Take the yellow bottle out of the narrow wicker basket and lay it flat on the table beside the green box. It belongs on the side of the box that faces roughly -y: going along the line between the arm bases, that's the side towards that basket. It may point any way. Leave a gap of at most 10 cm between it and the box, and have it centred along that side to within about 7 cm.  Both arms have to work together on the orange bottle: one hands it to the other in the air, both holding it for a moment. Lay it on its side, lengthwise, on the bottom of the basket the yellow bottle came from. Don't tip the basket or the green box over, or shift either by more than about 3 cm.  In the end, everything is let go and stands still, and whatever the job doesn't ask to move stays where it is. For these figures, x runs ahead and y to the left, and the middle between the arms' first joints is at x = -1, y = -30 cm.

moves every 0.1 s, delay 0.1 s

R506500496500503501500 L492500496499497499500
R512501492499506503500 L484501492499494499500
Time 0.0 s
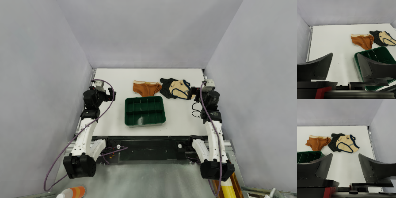C559 R583674371494529596600505505091 L434679373519526595598490483091

R521503485498511505500 L474501485498490498500
R527504480498515508500 L465501479498486498500
R529504475498518509500 L462504474497484497500
R529505473498519510500 L462509471495483496500
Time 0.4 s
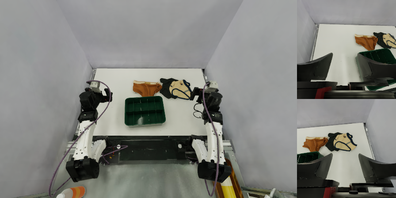C559 R589675367502531595600508495091 L426678369510526596599490493091

R524506478497516509500 L470512476495486495500
R525509477497517509500 L471514475494486495500
R525510475497518510500 L471515474494485494500
R522509478498517509500 L474514476494487495500
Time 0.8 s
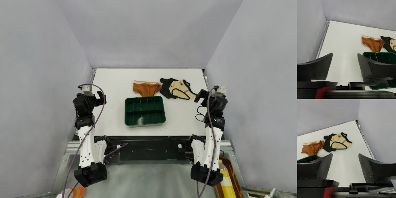C559 R597675360516531594596515479091 L415678361494528596599487510091

R523509475497518509500 L474513473495486495500
R522510474497519510500 L475514471495485494500
R520509477498517508500 L479513475496487495500
R521507474499519508500 L479513472496486494500
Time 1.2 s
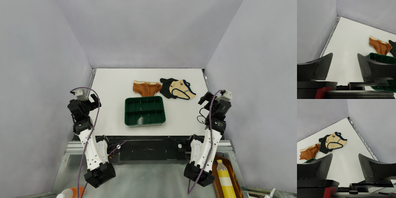C559 R604677353529535589590522462091 L406680353478531592595485528091

R520507472499520509500 L479513471496485494500
R518507476499517508500 L482513476496488494500
R519508474499519508500 L482513473496486494500
R518508472499519508500 L483513471496486494500
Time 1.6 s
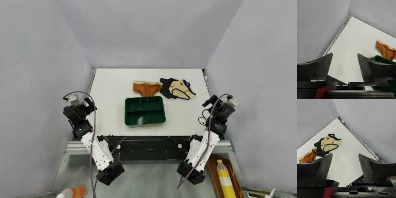C559 R610679346542539582580528446091 L398681344463534587588484544091

R514505477499516507500 L487510477497489495500
R514506474499518507500 L486509474497487496500
R513506473499519508500 L486510472497486496500
R517506467500523509500 L482509465497482496500
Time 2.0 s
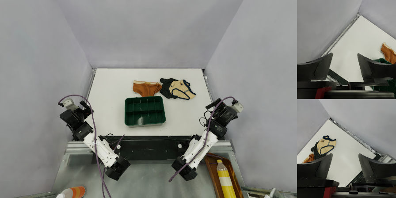C559 R615682339552544573567532433091 L392684336452538579580482557091

R519506462500526509500 L480509460497479496500
R517505462500526509500 L483510461497480496500
R513504464500525508500 L485509462497481496500
R511503465500525508500 L487508462497481496500
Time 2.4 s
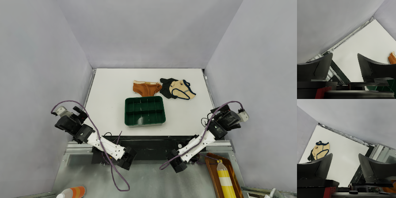C559 R622686329564552557544536418091 L385686323435542563562481576091

R510502464500525507500 L489508462496482496500
R510501463500526507500 L491507461496482497500
R510500462500526506500 L492504461497482498500
R509499463500526506500 L494502461497482499500
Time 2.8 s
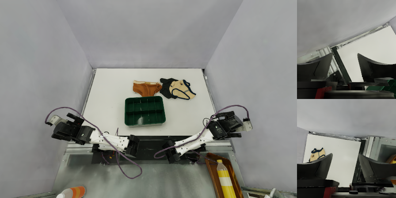C559 R625691318571559539519538409091 L380690310424547544540481590091

R509499463500526507500 L495501461497482499500
R508500463500526507500 L497501461497482499500
R508501462499526508500 L498500461497482499500
R506502462499526507500 L501500461496482499500
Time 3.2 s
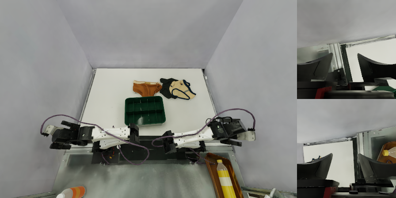C559 R628694307573566520491538408091 L378692296417551523516482597091

R505501462499525507500 L503499462496482499500
R504500461499526507500 L505499461496482499500
R503500459499526507500 L507498460496481499500
R502500459498526507495 L509497459496480499500
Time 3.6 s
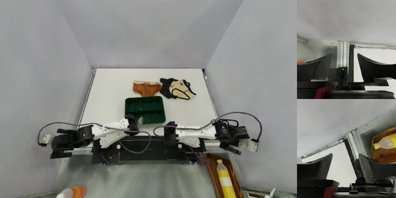C559 R630697296568573501464535413091 L379694283415553502493485599091

R501500458498526507495 L511497461496481499500
R500500458498526506494 L514496462496481499500
R499499456498526506500 L516496462496481499500
R497499455498526506500 L518496464496481499500
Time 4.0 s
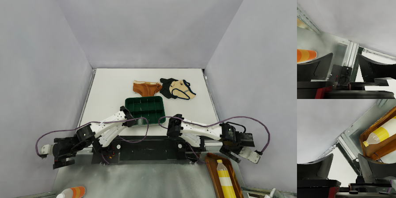C559 R630701284559579484440530425086 L383695269419555479468488594091

R496498455498526506500 L519495465495482499500
R495498454497526506500 L521494467495482499500
R494498453497526506500 L523494467495482499500
R492498452496526506494 L525494468495481499500
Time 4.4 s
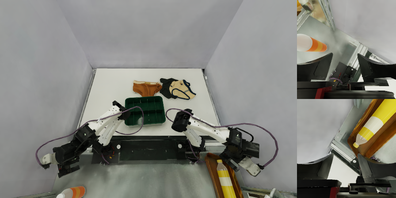C559 R628704272545585472421523444085 L390695258428556459446492584091

R492497450496527506494 L527494469495481499500
R492496451495525505495 L525494471495483499500
R492495454495523504500 L523493473495485499500
R494493461494519502500 L517493478495490500500
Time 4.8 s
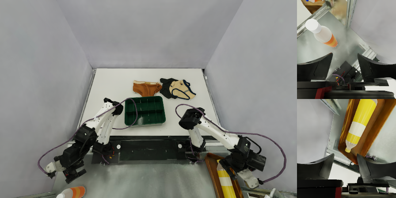C559 R625708260527589464407514465079 L400695248441556442427495569091

R494491467494516501500 L513493480495492500500
R496490471494513500500 L509492482495494500500
R496490473494512500500 L507493484495496500500
R497491476495510501500 L506493485495496500500
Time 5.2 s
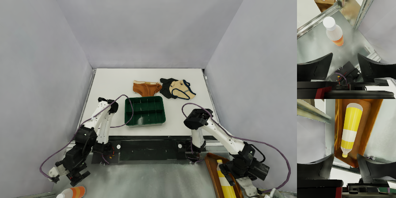C559 R622710252518590461403510479079 L405695244449556435420497560091

R498490480495508500500 L505494486495497500500
R499489481495508500500 L504494488495498501500
R498490481495508500500 L505495488496497500500
R497490481495508501500 L506496488497497500500
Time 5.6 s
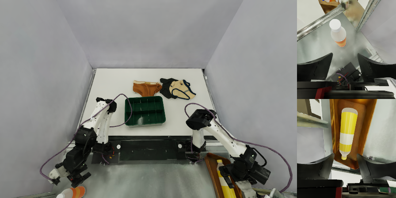C559 R622711249515590460402509484079 L407694241452554431417498556091

R497490480495508501500 L505497488497498500500
R498490483495507500500 L505498489497498500500
R499489485495505500500 L502497491497499500500
R500488488495504499500 L499497494497501501500
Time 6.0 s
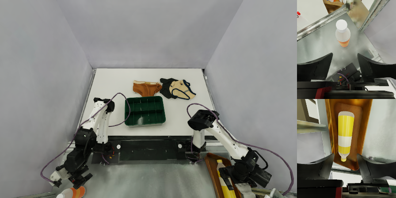C559 R621712247511591459401507489079 L409694239455554429415499553091

R500488489495503499500 L498497495497502501500
R500488489495503499500 L498498496
R500488489495503499500 L498498496
R500490491495503500500 L498499496
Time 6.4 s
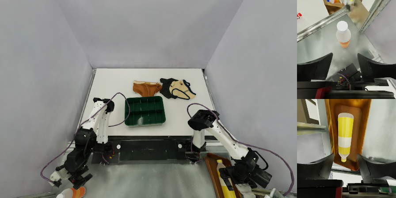C559 R621711246511590458401508490079 L409694239455553428415499553091

R500494494497502500500 L498499498
R499498497 L499500498
R500499500
hold
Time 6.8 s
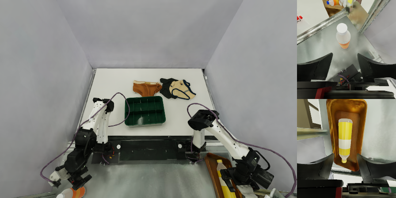C559 R621709244511589455401508492079 L409693238454551428416500554091

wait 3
R502505498 L500503498
R503509494500501500500 L498505495499499500500
R504514490500502500500 L497508491499498501500
R505519487500503500500 L496508488498498501500
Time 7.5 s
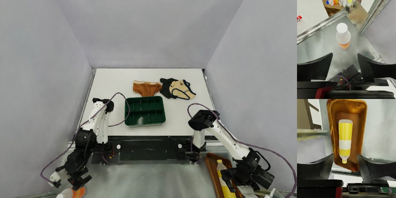C559 R621709243511588455401508492079 L408695237454552428416500554091

R504524487500504500500 L495507485497497502500
R503529488501504501500 L495507483495496503500
R501535492501503501500 L493507480495496503500
R499537494 L493507478495495503500
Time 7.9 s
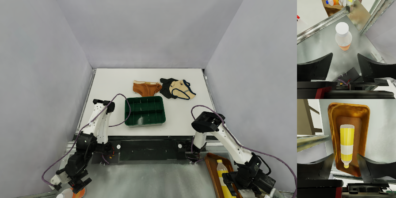C559 R624713238510588454400509495079 L407700234453551427416500554091

R499537496 L491504475495496503500
R499534497 L490504473496496502500
R500531497 L489503474496496502500
R499530498 L489501475496496502500
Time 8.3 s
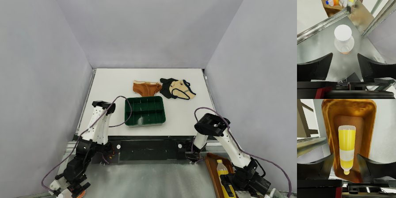C559 R625722236509588454400508496079 L404704228453550427415499553091

R498528499 L490499477495496502500
R497526500 L492498479495496502500
R496524501 L493497481495496502500
R495522502 L494496484496497502500
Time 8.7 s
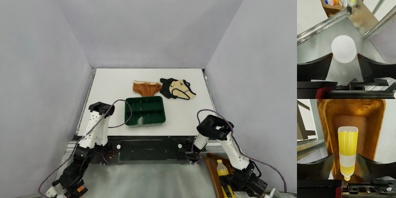C559 R626727235510588453400509496079 L401708223454550427415499553091

R495520503 L494496486496497502500
R496519504 L495496489497497502500
R496516505 L496495492497497502500
R496514506 L498495495497497501500
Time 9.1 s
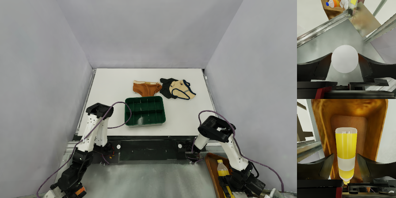C559 R626730234509588452400508497079 L400709219454549426415500552091

R496512506 L499495497498498501500
R496512507503499501500 L499496498
R496512507503499501500 L499496499
R496512507503499501500 L499496499
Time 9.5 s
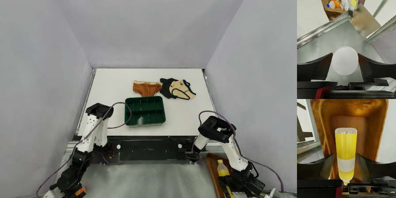C559 R626731234509587452400508497079 L399708219454548425415500552091

R496511507503499501460 L499496499499498501460
R497508506503499501460 L500496499499498501460
R499503504502499500471 L500497499499499501460
R499502503501499500481 L501497499499499501480
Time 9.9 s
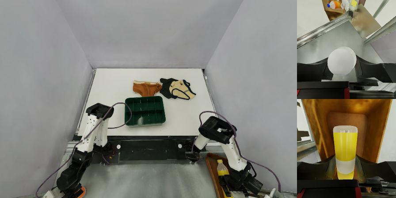C559 R625733235508588453400508497057 L399708218455548425414500551058

R499502503501499500481 L500497499499500500481
R499502503501499500481 L500497499499500500481
R499502503 L500498499
R499502503 L500498499
R499495503 L500493499
R499488503 L500489499
R500475503501499498490 L499482500
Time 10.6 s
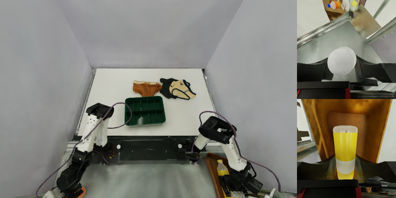C559 R625733235508588453400508497057 L399708218455547424414500551058

R500462503501499497490 L499476500
R501445501501499494490 L500471500
R503433497498500490490 L500471501
R503434498498499490490 L501473503
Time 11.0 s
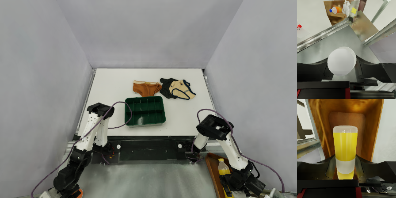C559 R625726236511589456401511498057 L399700217455544423414501550058

R500441502499498491490 L501476505504500499490
R500460505501498495490 L501483506504500499490
R499474505501498497490 L501490506504500498490
R500484504 L501494506505500498490
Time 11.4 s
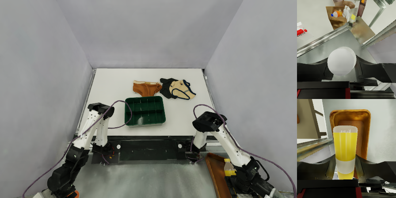C559 R625712235518587455402520499057 L399692217455543422414501550058

R500485502 L501494505504500499490
R501484499497498499490 L501494503503500499490
R501484497496498499490 L501497502503500499490
R502484496496499499490 L501500503503500499490
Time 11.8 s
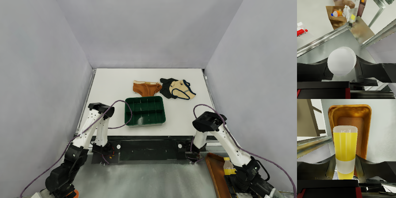C559 R625712236518589458402520499057 L399690217455545422414501550058

R502487497497499499490 L501500502503500499490
R501494498
hold
R499502501
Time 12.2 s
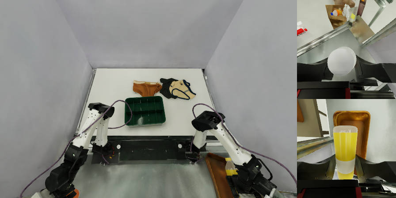C559 R625708235520587455402521497057 L399690218455545423414501550058

hold
L500503501
L500502501
hold
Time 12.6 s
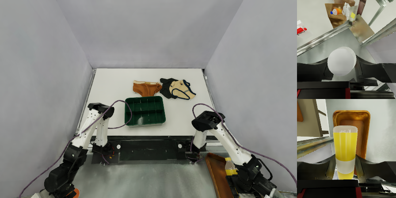C559 R625708236520587455402521497057 L399690218456547424414500550058

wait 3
R502500506500497501490 L494499508500504499490
R504499513500494501490 L489499516501507498490
R505497522500489502490 L483499529502512497490
R506494531501486503490 L481497539503515496490
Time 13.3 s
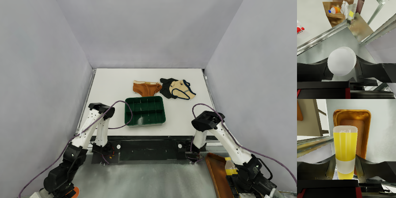C559 R626708237521587456402521495057 L397691220453549426416500553058

R503497526501489503490 L488498531502512496490
R501497528502488503490 L490500533503513495490
R499496528502487503490 L490504536504514494490
R500495530502486503490 L488506539505515494490
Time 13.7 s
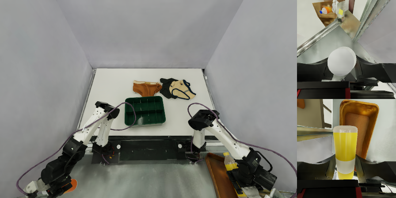C559 R627705244524587458403519483057 L392689230445551434423500564058

R500491534502484503490 L487504545504518494490
R500490536503483502490 L491504545504518494490
R499489533503484502490 L494504541504516494490
R498485535503482501490 L496505543504517493490
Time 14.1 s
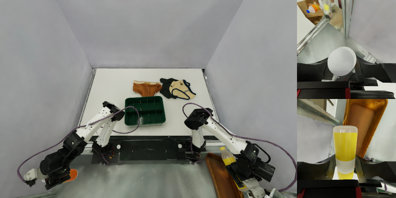C559 R627703253528588462406516469057 L387689242436556446436500577058

R497483538502480501490 L497505545505518493490
R498485535502482501490 L499506540504516493490
R495485538503480501490 L501506541504517493490
R493484540503479501490 L503506543505518493490
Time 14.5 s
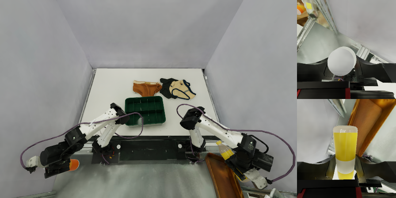C559 R626698262534588467413516453057 L384688255430560461451499587058

R494487534503482501490 L503505536504515494490
R492487537503480501490 L505506538504516493490
R491488538503479501490 L506506540505518493490
R493491532503482502490 L507506533504514494490
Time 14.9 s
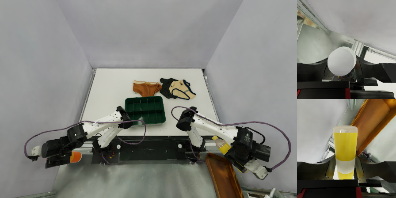C559 R624694271539588474423516438057 L383688267427564476468498595058

R492491534503480501490 L509504535505515494490
R491492534503478501490 L510505539506517493490
R491493539503474501490 L512504545507521492490
R490492541503472500490 L513503548507523492490
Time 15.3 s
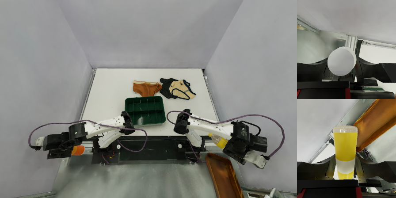C559 R622691281543589483437516424057 L384689278427568493486496599058

R490493539503472500490 L515504546508522491490
R490494538503473500490 L516504546508523490490
R490495536503473500490 L518504545509523489490
R491496536502473500490 L519504544508523489490
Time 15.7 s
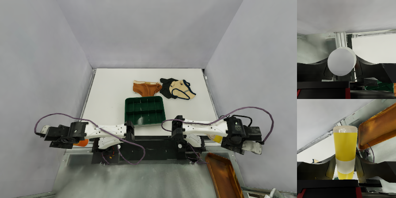C559 R619689292547588496462517409057 L387688292432571515512491599058

R491497535502473501490 L522503543508523489490
R491498535502473500490 L524501543508523489490
R492498534502474500490 L526500541508523488490
R493499535502475500490 L527499540507523488490
